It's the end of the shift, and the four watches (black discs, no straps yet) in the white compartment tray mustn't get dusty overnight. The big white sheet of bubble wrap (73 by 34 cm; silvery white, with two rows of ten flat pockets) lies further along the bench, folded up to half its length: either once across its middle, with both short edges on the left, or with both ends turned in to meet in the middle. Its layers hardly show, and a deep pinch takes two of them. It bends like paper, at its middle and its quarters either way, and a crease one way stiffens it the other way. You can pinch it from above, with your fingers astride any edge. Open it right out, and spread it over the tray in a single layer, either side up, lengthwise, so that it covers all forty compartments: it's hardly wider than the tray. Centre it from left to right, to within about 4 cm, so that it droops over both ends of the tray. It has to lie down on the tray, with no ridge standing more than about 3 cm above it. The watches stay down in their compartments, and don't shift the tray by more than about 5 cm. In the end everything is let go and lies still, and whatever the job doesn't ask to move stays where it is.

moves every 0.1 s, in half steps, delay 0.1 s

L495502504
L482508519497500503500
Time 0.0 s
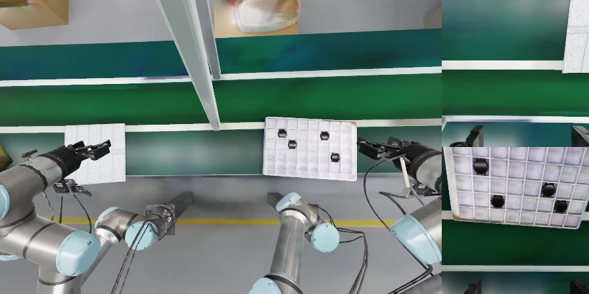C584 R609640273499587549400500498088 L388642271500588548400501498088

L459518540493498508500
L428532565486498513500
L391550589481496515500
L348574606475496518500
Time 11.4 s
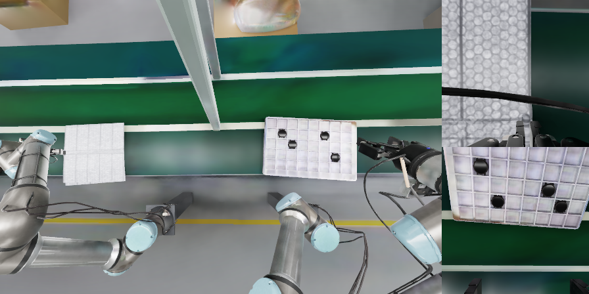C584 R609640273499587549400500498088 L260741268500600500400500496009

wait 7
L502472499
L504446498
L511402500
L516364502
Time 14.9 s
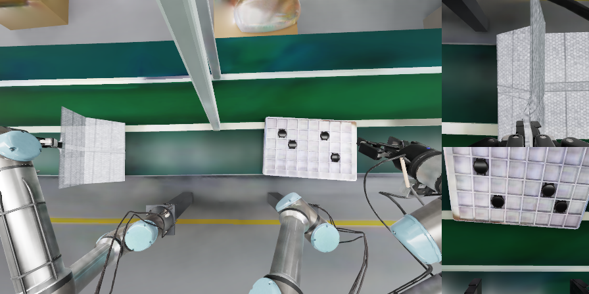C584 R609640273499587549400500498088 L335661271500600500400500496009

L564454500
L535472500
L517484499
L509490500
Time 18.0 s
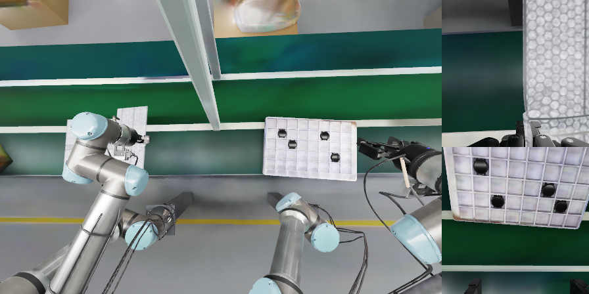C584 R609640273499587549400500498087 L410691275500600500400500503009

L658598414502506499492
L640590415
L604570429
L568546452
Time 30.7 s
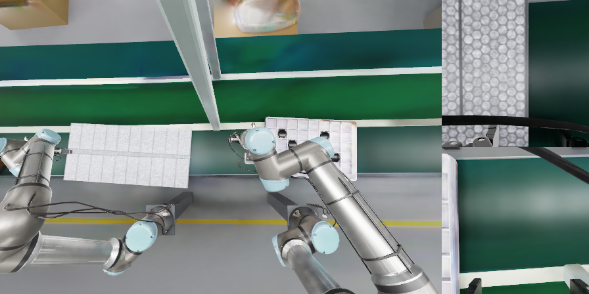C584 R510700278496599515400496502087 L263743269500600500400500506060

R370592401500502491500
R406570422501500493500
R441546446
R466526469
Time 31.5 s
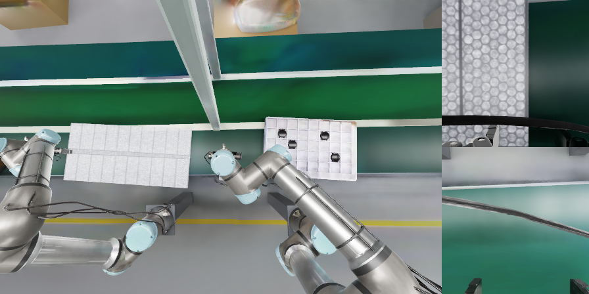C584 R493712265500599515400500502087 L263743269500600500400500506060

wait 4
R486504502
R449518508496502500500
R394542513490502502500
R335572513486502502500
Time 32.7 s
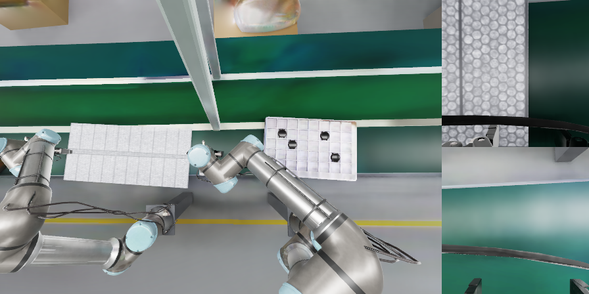C584 R468725266500600508400499503087 L263743269500600500400500506060

R317634464484502498500
R348616465487502499500
R396584472491502500500
R436552480494502501500
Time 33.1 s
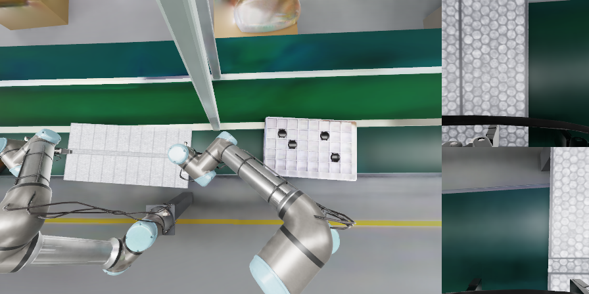C584 R448740262500600501400500504087 L263743269500600500400500506060

R466526489
R482512495
R490504498
R496500500
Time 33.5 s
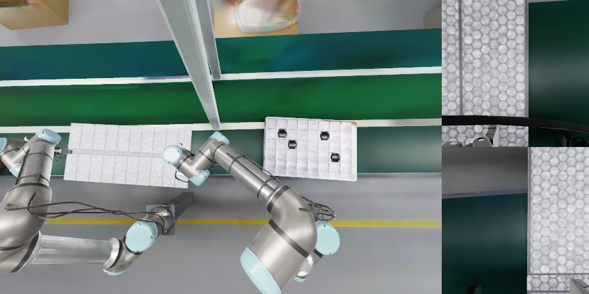C584 R444743261500600500400500505087 L263743269500600500400500506060

hold
hold
hold
hold
R500500500502500499460 L500500500500498500460
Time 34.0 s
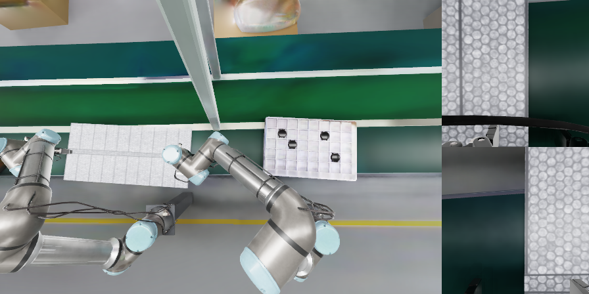C584 R443743261500600499400500505087 L263743269500600500400500506060

R500500500502500499460 L500500500500498500460
R500500500502500499460 L500500500500498500460
hold
R500500500500500500460 L500500500500500500460
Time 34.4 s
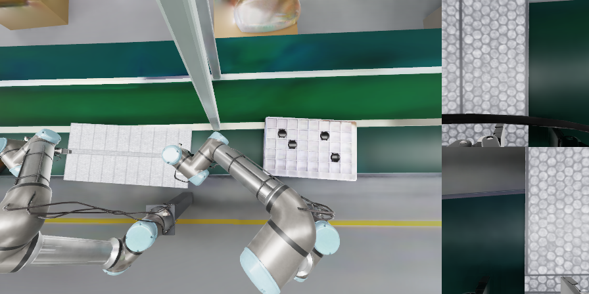C584 R443743261500600500400500505059 L263743269500600500400500505033

R500500500500500500460 L500500500500500500467
R500500500500500500460 L500500500500500500480
R500500500500500500460 L500500500500500500480
R500500500500500500466 L500500500500500500489
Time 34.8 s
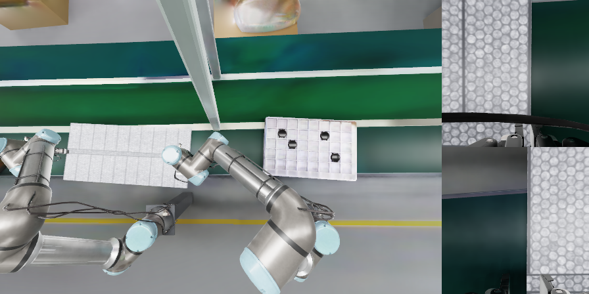C584 R443743261500600500400500505020 L263743269500600500400500505009

R502500499499500498480 L500500500500500500492
R505502502499500498491 L497498499500500500492
R505502502499500498491 L497498499500500500492
R505502502499500498491 L497498499
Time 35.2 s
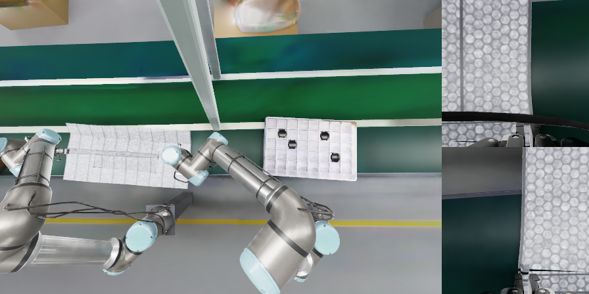C584 R443743261500600500400500505009 L264743270501600500400501505009

R505502502 L496498500
R505502502 L496498500
R505502502 L496498500
R505502502 L495500498
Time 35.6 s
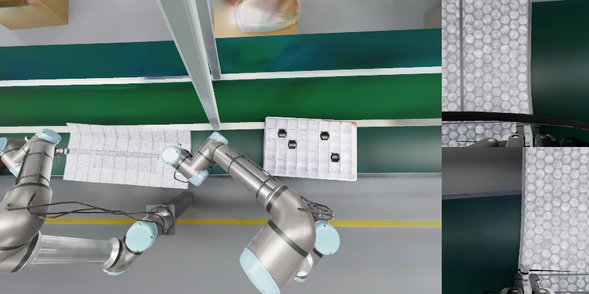C584 R443743261500600500400500505009 L264743270501600500400501505009

R505502502 L495500498
R505502502 L495500498
R505502502 L495500498
R505502502 L496500500
R505502502 L496500500
R505502502 L496500500
R505502502 L496500500
R505502502 L496500500
R494480492 L509476485
R485458481 L523454472
R516430462 L553426448
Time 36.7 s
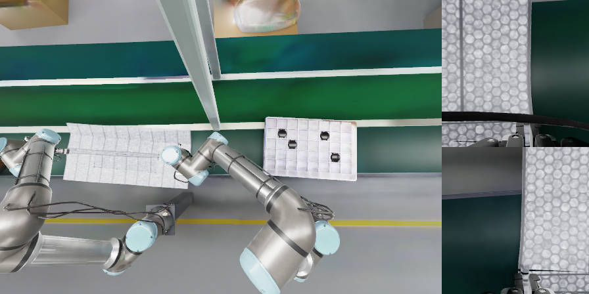C584 R443742260500600500400500505009 L264742269501600500400501505009

R546404446 L581406426
R584392447500498500492 L609398416500498500492
R617392452500496500492 L627394412
R599418467 L603420432
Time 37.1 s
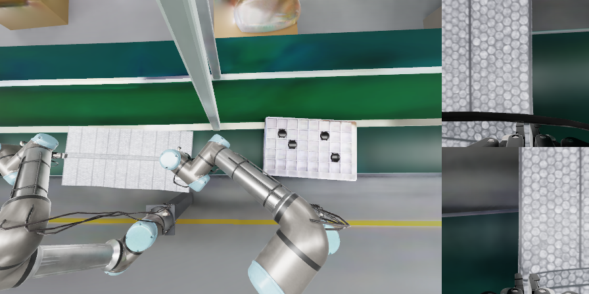C584 R449731255501600500400501504009 L274730260500600500400500504009

R612418481500494500492 L615420438500494500492
R622418489500492500492 L621420443500492500491
R640410494500492500492 L641410452500492500491
R655402498500492500492 L656404461500492500492
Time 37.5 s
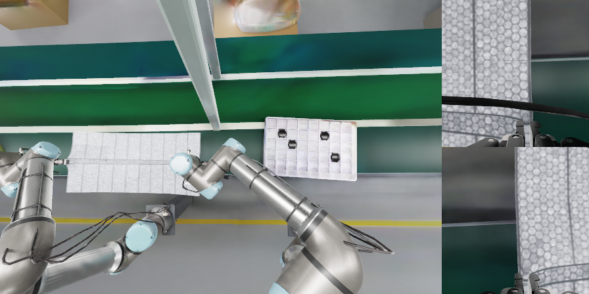C584 R462721253500600500400500502009 L288720253500600500400500502009

R623424500500494500492 L624424473500494500491
R629422499 L628424482
R633420499 L634420490
R649410499 L647412495
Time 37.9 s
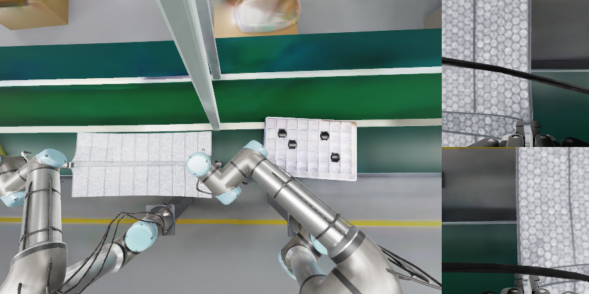C584 R478710253500600500400500499009 L304710250500600500400500499009

R662402500 L661404498
R627424500 L626426498
R632422500 L631424498
R635420498 L635420498
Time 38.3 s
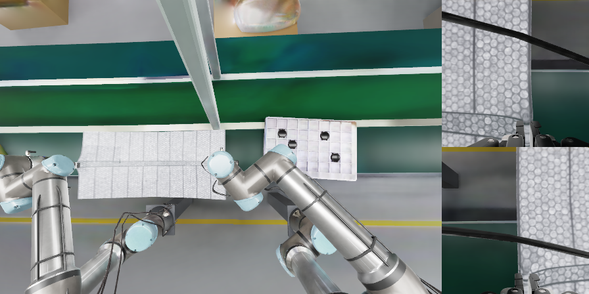C584 R496700253500600500400500499009 L321699250500600500400500499009

R649412499 L649412499
R662404500 L660404500
R626424498 L626426498
R631422498 L629424499
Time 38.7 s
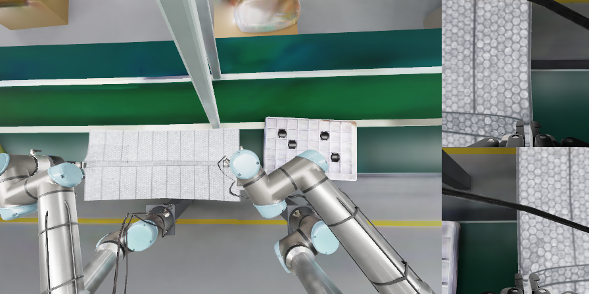C584 R513689253500600500400500499009 L339689251500600500400500499009

R635420498 L633420497
R649412499 L647410500
R660404500 L660400500
R626424498 L624422499
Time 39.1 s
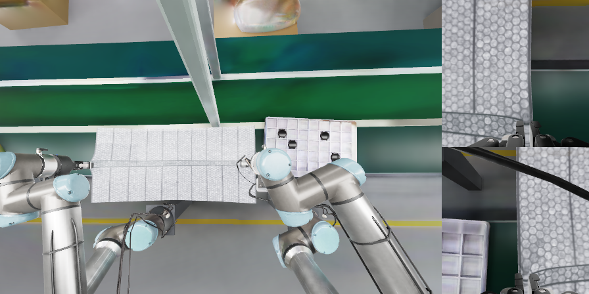C584 R530679253500600500400500499009 L355679251500600500400500499009

R629420499 L629420499
R633416499 L633418499
R646408503500498500492 L647408500500498500491
R660400505 L660402500
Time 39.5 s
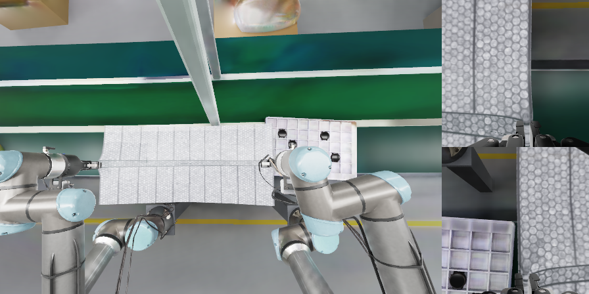C584 R546669254500600500400500499009 L371669251500600500400500499009

R624422503 L624422499
R628420506 L629420499
R633418508 L632416500
R646408513500498500492 L647408500500498500492
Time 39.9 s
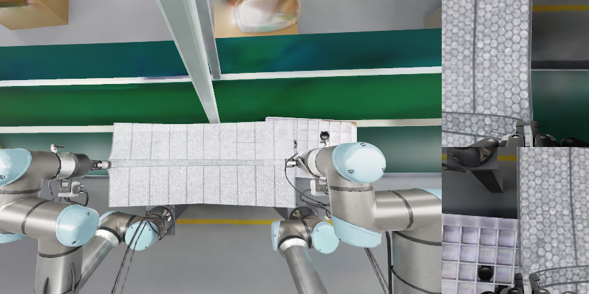C584 R562659255501600500400501498008 L388659251500600500400500498009

R660400516 L660400500
R626422512 L624422499
R629420514500496500492 L629420499500496500492
R633416517 L633418499
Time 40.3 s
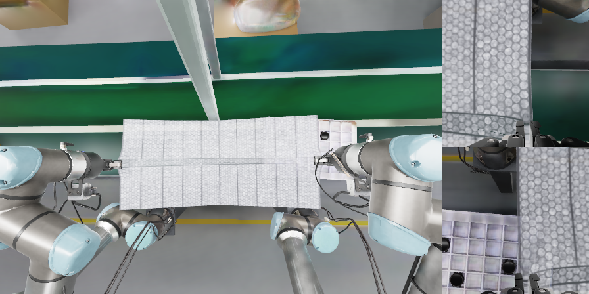C584 R579649256501600500400501498009 L405648251500600500400500498009

R646408522 L647410500
R660402525500496500492 L660402500500496500492
R625422519 L625424501
R629420519500496500492 L630422501
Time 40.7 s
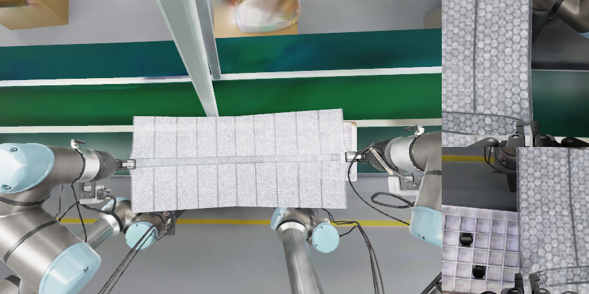C584 R597638259501600500400501496009 L422638252500600500400500496009

R632418520 L634418501500496500492
R647410524498494501492 L648410502
R659402527 L660402500500496500492
R625422520 L627424500
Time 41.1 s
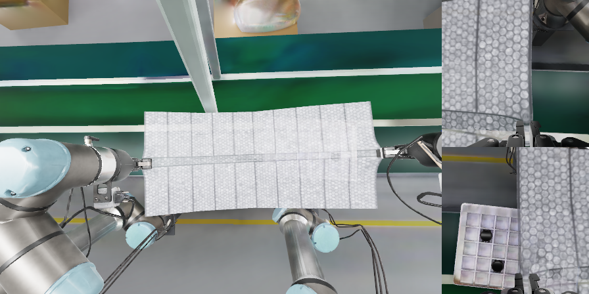C584 R613628262501600500400501494008 L438628252500600500400500494009

R599450515 L600452499
R572478509 L574478498
R558498507 L557496501
R552510508 L551506501498498501491
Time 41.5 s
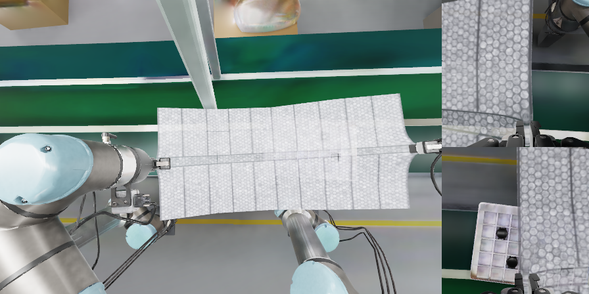C584 R624622264500600499400500493009 L450622252500600500400500494009

R550514508 L549512502
R548518509502498499492 L548514500
R547520507 L548514500
R542518505 L544514500
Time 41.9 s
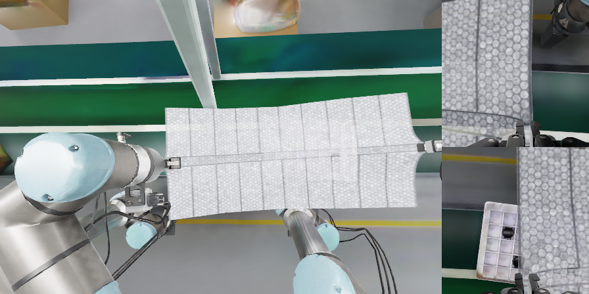C584 R630624265501600500400501493009 L456623252500600500400500493009

R540522506 L542518501
R538524507 L539522500
R538528507 L539526500
R540530506 L539528500
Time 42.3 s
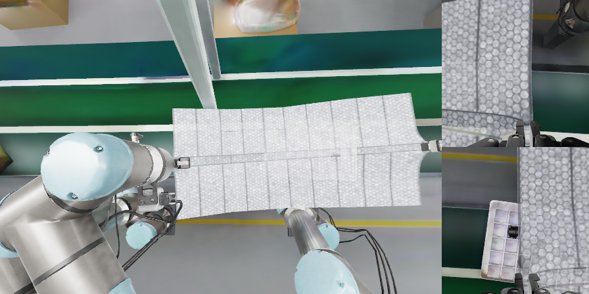C584 R635626266501600500400501493009 L461625252500600500400500493009

R540530506 L539528500500498500492
R540530506 L542528501
R540532506498498501492 L542530501
R536528506 L538526501
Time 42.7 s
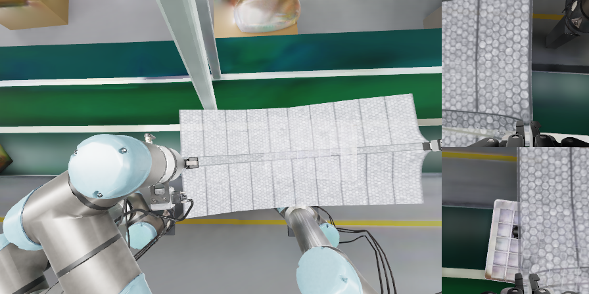C584 R640630266501600500400501493009 L466628252500600500400500492009

R536530506 L538528501
R537530503 L536530501
R537532503 L538532501
R537534505 L538534501
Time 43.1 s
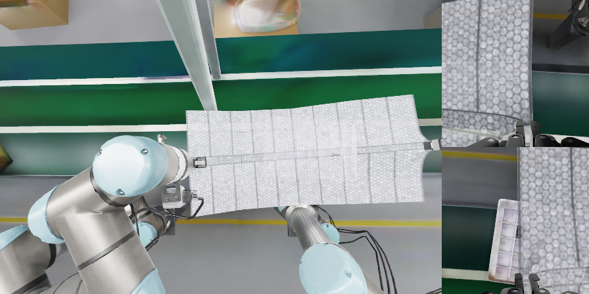C584 R644633267501600500400501492008 L470631252500600500400500492009

R537534505 L538534501
R537536505 L538534501
R537536505 L538534501
R535532504 L535530500
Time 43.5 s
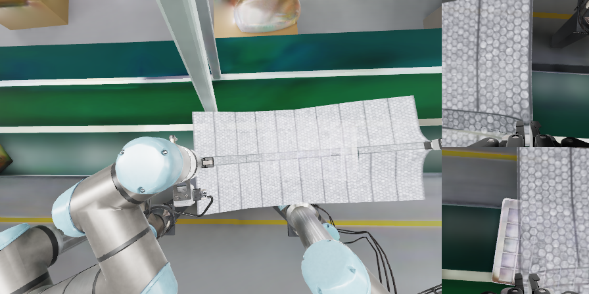C584 R648637268501600499400501492009 L474635252500600500400500492009

R535532504501498502492 L535532500
R533532505 L535532500501498502492
R535534504 L535534500
R535536504 L535536500
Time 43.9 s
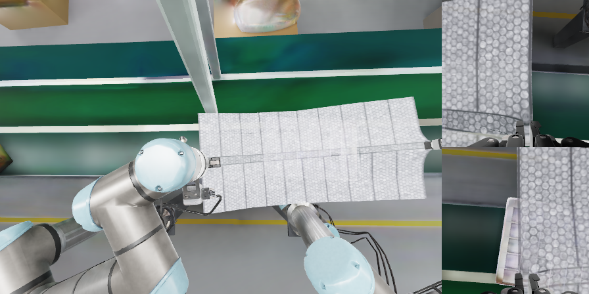C584 R652641268500600500400500491009 L479639252500600500400500491009

R535536504 L535536500
R535538504 L536536501
R535538504 L536536501
R530532504 L531532501
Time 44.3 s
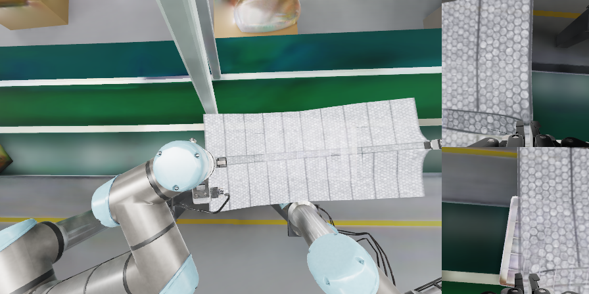C584 R656645269500600500400500491008 L483643252500600500400500491009

R528532503 L531532501
R526532504 L530534504
R524534505 L533536505
R524536505 L533538505
